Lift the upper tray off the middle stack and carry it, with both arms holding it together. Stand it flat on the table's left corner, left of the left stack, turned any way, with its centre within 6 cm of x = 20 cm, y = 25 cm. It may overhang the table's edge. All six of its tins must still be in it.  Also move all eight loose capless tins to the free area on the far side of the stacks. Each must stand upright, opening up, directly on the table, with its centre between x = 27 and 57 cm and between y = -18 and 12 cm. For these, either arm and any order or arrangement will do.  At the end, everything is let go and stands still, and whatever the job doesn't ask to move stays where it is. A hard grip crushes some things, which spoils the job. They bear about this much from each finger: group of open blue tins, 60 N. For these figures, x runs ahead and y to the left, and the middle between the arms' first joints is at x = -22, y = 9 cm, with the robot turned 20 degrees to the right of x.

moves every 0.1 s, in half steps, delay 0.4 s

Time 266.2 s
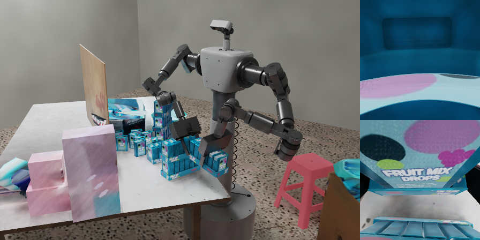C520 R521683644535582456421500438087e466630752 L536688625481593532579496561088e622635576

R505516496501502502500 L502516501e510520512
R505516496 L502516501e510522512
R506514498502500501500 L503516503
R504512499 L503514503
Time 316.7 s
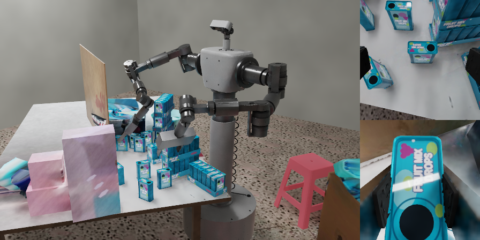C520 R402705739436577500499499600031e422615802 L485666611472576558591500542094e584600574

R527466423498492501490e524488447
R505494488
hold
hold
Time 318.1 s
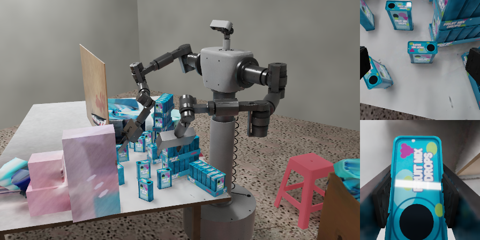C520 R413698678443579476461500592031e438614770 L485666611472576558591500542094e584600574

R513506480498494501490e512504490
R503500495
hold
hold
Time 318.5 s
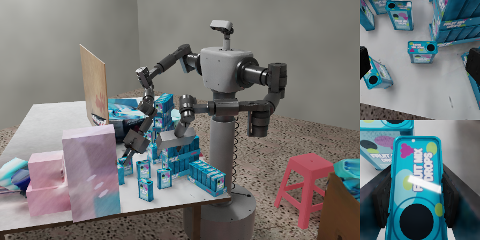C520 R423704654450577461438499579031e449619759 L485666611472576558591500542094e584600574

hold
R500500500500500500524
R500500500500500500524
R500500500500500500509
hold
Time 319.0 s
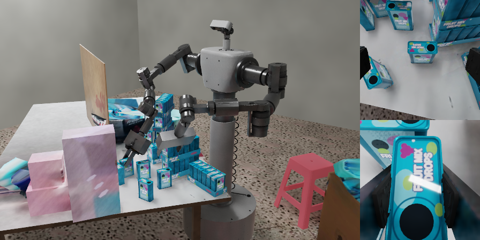C520 R424704652450577460437500578031e451619758 L485666611472576558591500542094e584600574

hold
hold
R508488506501494496500e481492514
R524460524501484483500e441470547
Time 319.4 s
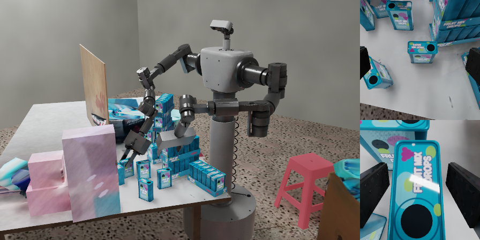C520 R424704652450577460437500578054e450619759 L485666611472576558591500542094e584600574

R535438542500476477500e417454572
R527446542499482482500e435460561
R508476521500494492500e472482527
R497494505
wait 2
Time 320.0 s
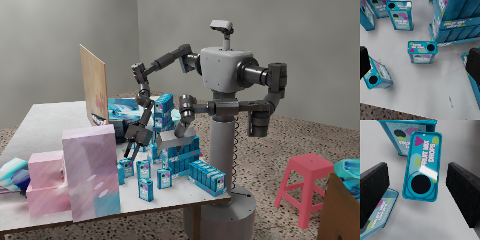C520 R431696657466582454428508569054e440614767 L485666611472576558591500542094e584600574

hold
R497502509502496501500e494500508
R489506539506490500500e478498532
R479508577511482501500e455496565
R473510614515474502500e441492597
R475510643517470501500e438488623
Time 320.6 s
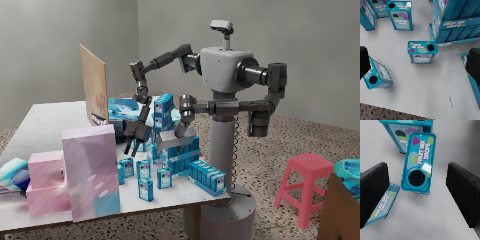C520 R431693659468583454427510567054e436611772 L485666611472576558591500542094e584600574

R484506663518466499500e441486640
R498502678518464497500e451480652
R513498678516464497500e463476651
R525494668513466496500e477476642
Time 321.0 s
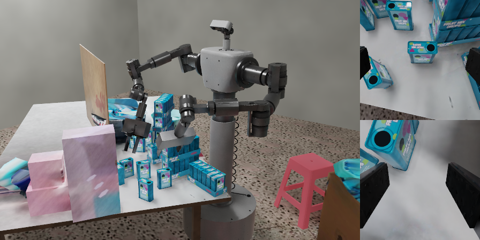C520 R428695678476587457416503554054e427610787 L485666611472576558591500542094e584600574

R530490643512472497500e490478622
R526490611508480498500e498482592
R519494565503488497500e500490556
R507498523e501496518
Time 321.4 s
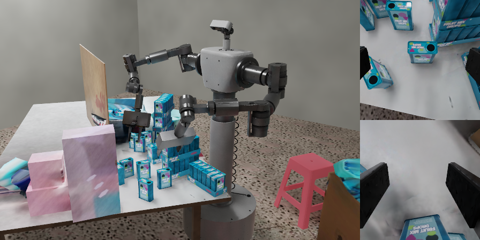C520 R431695715489592463404500527054e418606817 L485666611472576558591500542094e584600574

R497500503
hold
hold
hold
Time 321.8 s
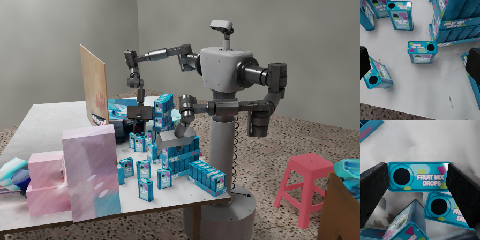C520 R435694735496594467401501514054e417603835 L485666611472576558591500542094e584600574

R500498500500500500540
R500498500500500500540
R500500500500500500519
hold
hold
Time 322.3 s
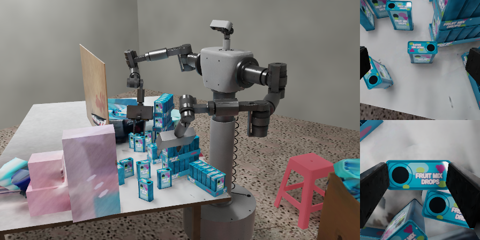C520 R435694735496594467401501514064e417603835 L485666611472576558591500542094e584600574

hold
R499518498e500512494
R498554492e505534488
R500562494e506538486
R503532497e504520493
R502506499
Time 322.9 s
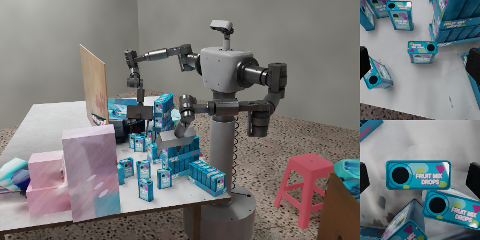C520 R435694735496594467401501514094e417603835 L485666611472576558591500542094e584600574

hold
hold
hold
R500500500500500500493
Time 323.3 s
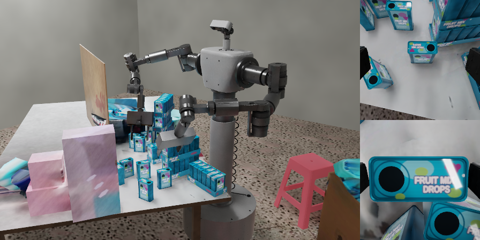C520 R435703735496594467401501514094e417608834 L485666611472576558591500542094e584600574

R500500500500500500493
R500498500500500500486
R500498500500500500486
R500500500500502500486
R500500500500500500486
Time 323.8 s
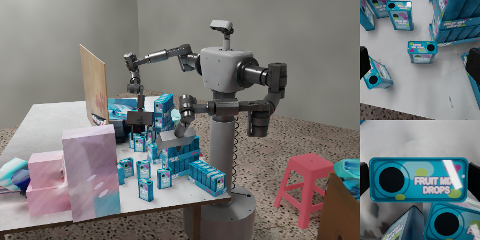C520 R435703735496594467401501514090e417608834 L485666611472576558591500542094e584600574

R500498500500500500486
R500500500500500500486
R500500500500500500493
R494488466502508499493e497500463
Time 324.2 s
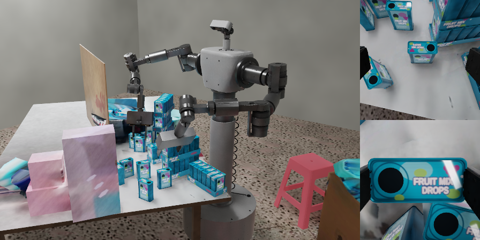C520 R435703735496594467401501514070e417608834 L485666611472576558591500542094e584600574

R487458393502520501493e501496389
R498428344502528499490e509490341
R515436373501520498490e514488371
R515472444500506500490e508492443
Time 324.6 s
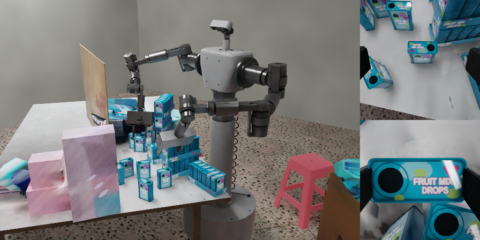C520 R435703734496595468401501516070e418608830 L485666611472576558591500542094e584600574

R503494491
hold
hold
hold
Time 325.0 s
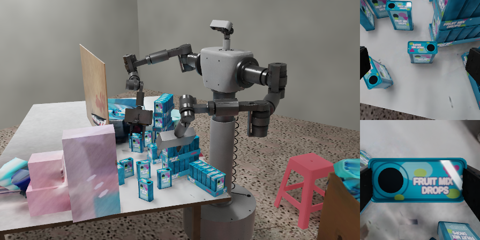C520 R435691708491595469405501531070e419606807 L485666611472576558591500542094e584600574

R501506481500506500490e505506482
R504526434500520500490e523520431
R519542388498530501490e547534382
R539548372496534501490e566538364
R546542388496532501490e570532377
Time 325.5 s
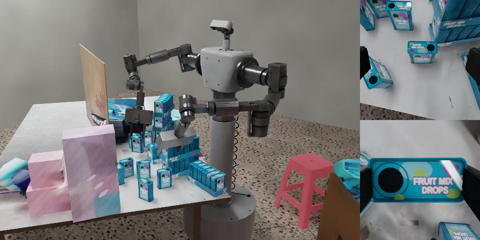C520 R435691708490595470405500532070e420607803 L485666611472576558591500542094e584600574

R539526428499520502490e553520418
R521508471500506500490e523508466
R505500494
hold
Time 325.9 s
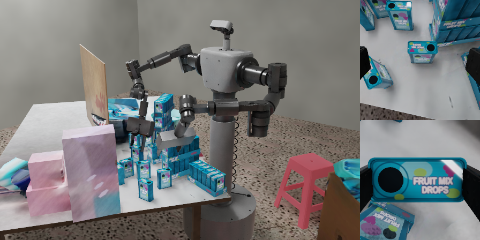C520 R438700686482594472416500554070e429612784 L485666611472576558591500542094e584600574

hold
hold
hold
R500500500500500500526
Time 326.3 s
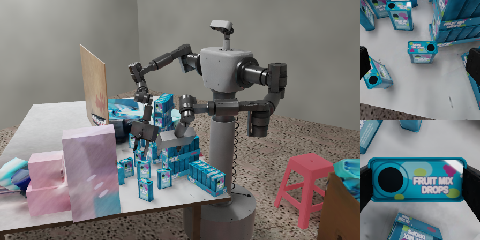C520 R442702679481594472419501559070e435615775 L485666611472576558591500542094e584600574

R500500500500500500526
R500500500500500500510
hold
hold
hold
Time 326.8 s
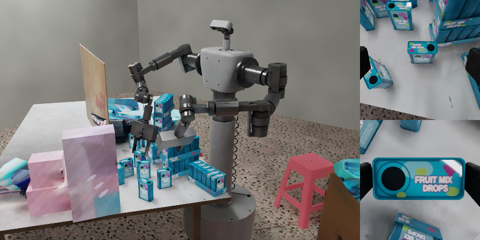C520 R442702679481594472419501559089e434615775 L485666611472576558591500542094e584600574

R502492508496506493500e489504518
R505474526486518475500e467516564
R499454540479526464500e454522599
R490458536483520472500e465518585
R491482517493508490500e484508538
R497498505
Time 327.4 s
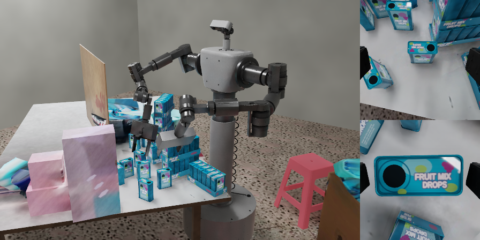C520 R443701679482594471420503560094e434615776 L485666611472576558591500542094e584600574

hold
hold
hold
R490502515502498501500e495496512
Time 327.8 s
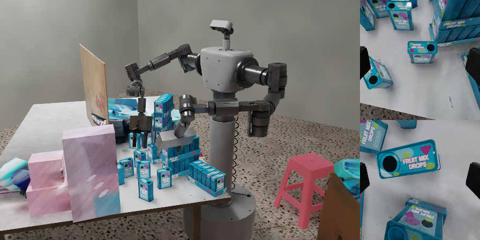C520 R442694686495593463432524569094e427618792 L485666611472576558591500542094e584600574

R466502556504488507500e478486546
R442502607508478514500e462472590
R430504652512472519500e457458623
R436502679516468518500e461450645
R449500688517468514500e475448649
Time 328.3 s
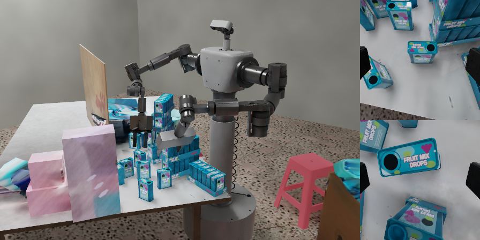C520 R441694689495593463429523567094e426617795 L485666611472576558591500542094e584600574

R469498676515472510500e487450641
R486498642512480507500e499460611
R496498585507488502500e503476568
R497498532e502492527
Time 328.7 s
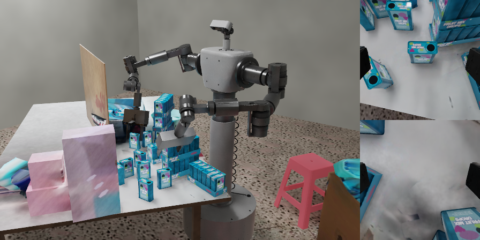C520 R429694722491595471413507549094e418609820 L485666611472576558591500542094e584600574

R498500507
hold
hold
hold
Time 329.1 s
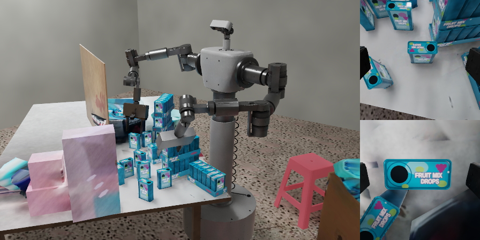C520 R426694747491597477407500538094e417602840 L485666611472576558591500542094e584600574

R499518496e500510494
R499552490500502500500e502530485
R502558491e504534484
R503530497e502518493
R500506500
hold
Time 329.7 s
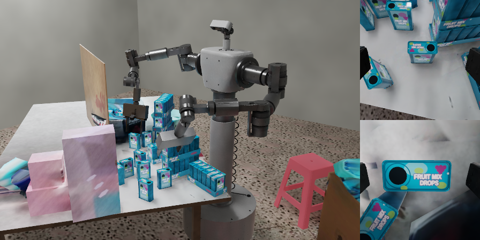C520 R425697747491597476407500538094e417603840 L485666611472576558591500542094e584600574

hold
hold
R500500500500500500493
R500500500500500500493
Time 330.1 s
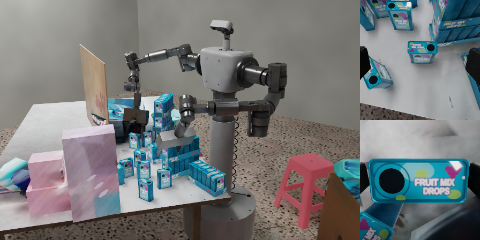C520 R426703747491597477407500538094e418607839 L485666611472576558591500542094e584600574

R500498500500500500486
R502498499500500500486
R500500500500500500486
R500500500500500500486
R500500500500500500486
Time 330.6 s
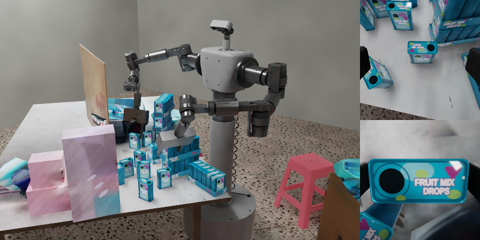C520 R426703747491597477408500538085e418607839 L485666611472576558591500542094e584600574

R500500500500500500486
R501500502500500500493
R489492478500506500493e497498482
R467472424496518501493e493490433
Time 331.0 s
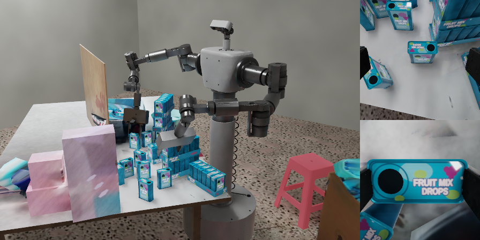C520 R426703747491597477408500538070e418607839 L485666611472576558591500542094e584600574

R452442364490528503490e493478385
R453418328488536503490e501468354
R471410323488536501490e513460346
R489416351489530499490e520460369
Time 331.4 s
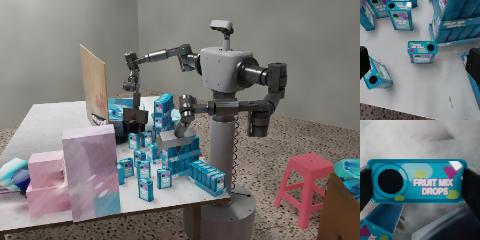C520 R423702742490597478409500542070e418606834 L485666611472576558591500542094e584600574

R499444406494518500490e517472418
R502478464e509488466
R500494494
hold
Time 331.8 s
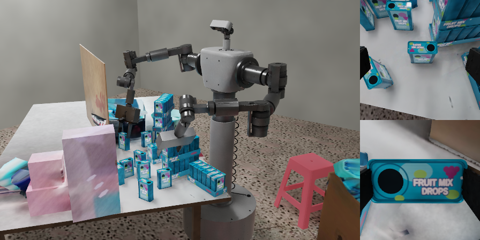C520 R414685708482595473424504565070e418600808 L485666611472576558591500542094e584600574

hold
hold
R503508482e506510484
R516530441502494501490e524532439
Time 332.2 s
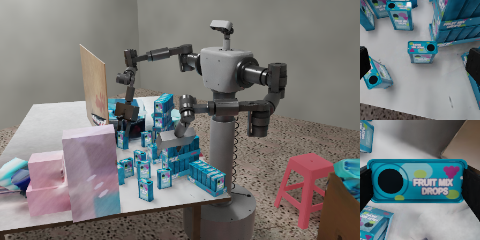C520 R415680699481594472427505568070e421597797 L485666611472576558591500542094e584600574

R543558400506488500490e552554393
R571580381508486498490e576568369
R595588391512484497490e593568370
R597580419511486495490e590556394
R572552454507492496490e562534436
R530520483e526514476
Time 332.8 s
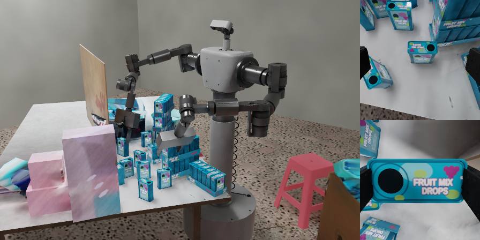C520 R419689685481595475424502565070e427604784 L485666611472576558591500542094e584600574

R507502496
hold
hold
hold
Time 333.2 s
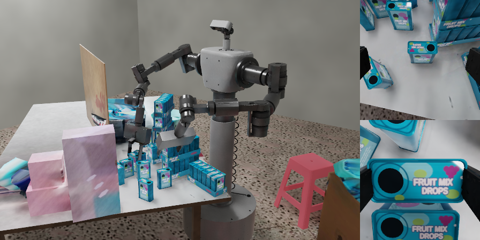C520 R436702670486597479419501558070e442615765 L485666611472576558591500542094e584600574

R500500500500500500526
R500500500500500500526
R498498501500500500510
hold
hold
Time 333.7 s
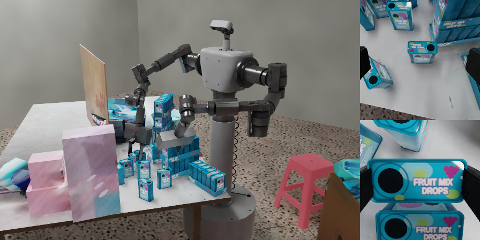C520 R436703670486597479419500558077e443615764 L485666611472576558591500542094e584600574

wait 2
R506490515498504492500e484498517
R518460547494514473500e448494563
R523434577493518461500e426488597
R516442568495512468500e441488584
R503474530499504488500e475494536
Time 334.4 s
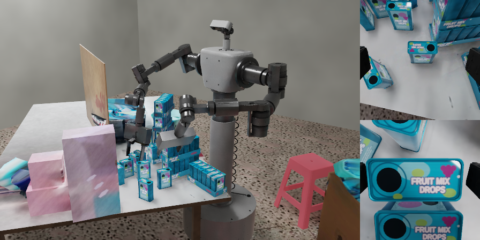C520 R436702671487597479419502559094e441615766 L485666611472576558591500542094e584600574

R498494507
hold
hold
hold
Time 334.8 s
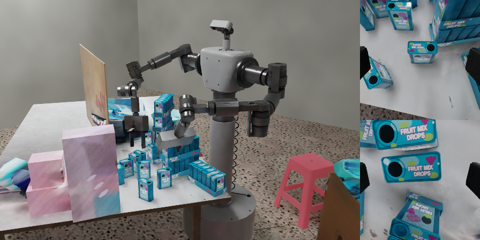C520 R440692683506597476428521566094e431613780 L485666611472576558591500542094e584600574

R496506537506500498500e489498518
R488518637524500495500e463490567
R484526749545500489500e444478621
R495520808556498486500e444470648
R507504794552498485500e456470642
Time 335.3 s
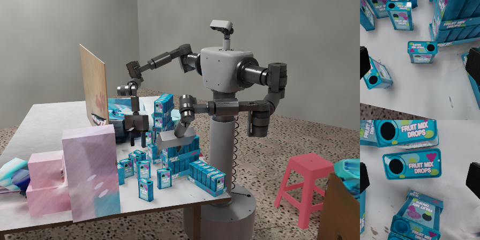C520 R441691684507597476428521566094e429612783 L485666611472576558591500542094e584600574

R513494699534500488500e477478599
R504494578513502496500e493490540
R501498510
hold
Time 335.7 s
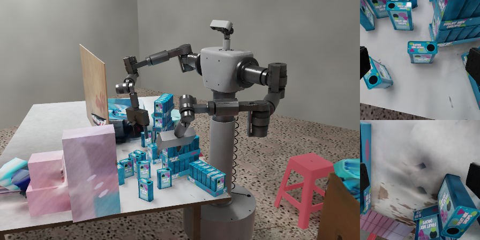C520 R440695737515598509428505569094e420609804 L485666611472576558591500542094e584600574

hold
hold
R497524497e503512497
R496568493e508538491
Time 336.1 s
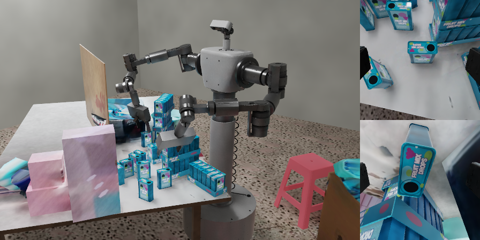C520 R441694755519596520428500570094e418607815 L485666611472576558591500542094e584600574

R498576494e510542491
R502538499e505522496
R500508500
hold
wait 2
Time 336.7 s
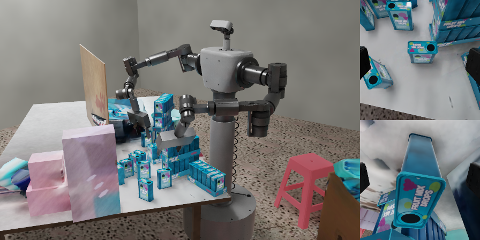C520 R441705754519596520428500570094e419612814 L485666611472576558591500542094e584600574

R500498500500502500493
R500498500500502500493
R500498500500500500486
R502498499500500500486
R500500500500500500486
